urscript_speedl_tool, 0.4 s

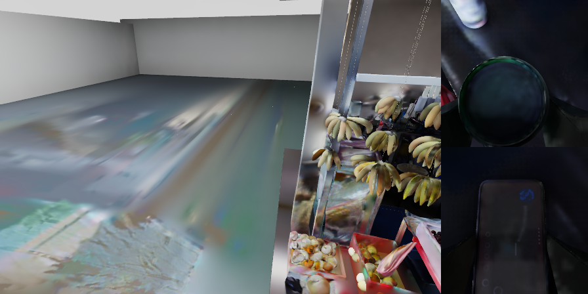R 2597 1057 3038, 73 44 53, 57 3 -82, 79. L 2370 975 3126, 71 40 59, 63 3 -78, 63. Camera 1298, 0 41 91, 100 0 0

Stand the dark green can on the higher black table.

speedl(in_tool([-0.002, 0.001, -0.001, 0.00, 0.00, 0.00]), a=5) # right
rq_move(61) # right
speedl(in_tool([-0.004, 0.001, 0.001, -0.01, 0.00, -0.01]), a=5) # left
rq_move(191) # left
